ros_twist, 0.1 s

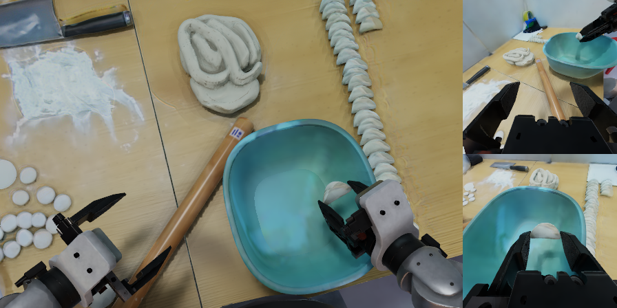R 174 -157 104, 78 29 -56, 31 -95 -6, 45. L 199 96 141, 45 -78 -44, -89 -45 -11, 82. Camera 114 5 723, 24 -6 -97, -26 -97 0

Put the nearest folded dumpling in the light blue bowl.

right_twist: {linear: {x: 0.003, y: 0.022, z: -0.018}, angular: {x: 0.01, y: 0.06, z: 0.04}}
right_gripper: {position: 0.044}
left_twist: {linear: {x: 0.000, y: 0.000, z: 0.000}, angular: {x: 0.00, y: 0.00, z: 0.00}}
left_gripper: {position: 0.082}
